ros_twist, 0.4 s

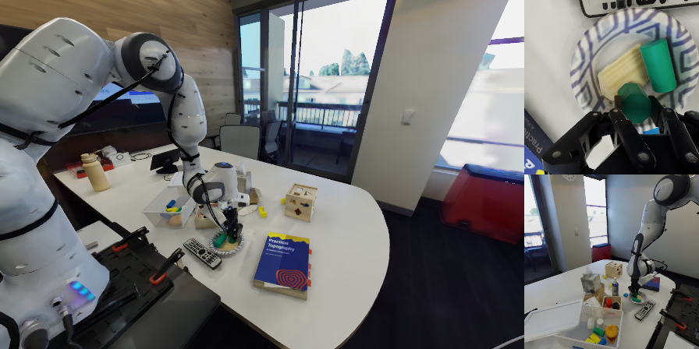R 461 -106 44, 0 0 -100, 23 97 0, 38. Camera -7 -537 643, 78 45 -43, 50 -87 -1

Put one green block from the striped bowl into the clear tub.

twist: {linear: {x: -0.004, y: 0.002, z: 0.071}, angular: {x: 0.01, y: 0.01, z: 0.01}}
gripper: {position: 0.000}
